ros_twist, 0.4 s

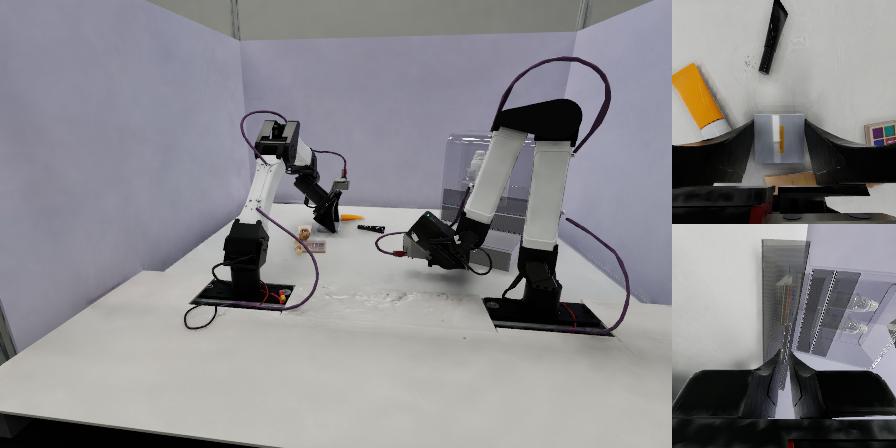R 220 -192 50, 95 -15 -27, 27 -2 96, 10. L 456 170 19, -3 -75 -66, -100 4 0, 72. Camera -674 9 403, 94 13 -32, 14 -99 0

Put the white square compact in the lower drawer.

right_twist: {linear: {x: 0.000, y: 0.000, z: 0.000}, angular: {x: 0.00, y: 0.00, z: 0.00}}
right_gripper: {position: 0.000}
left_twist: {linear: {x: -0.051, y: -0.088, z: 0.135}, angular: {x: 0.02, y: -0.02, z: 0.16}}
left_gripper: {position: 0.056}
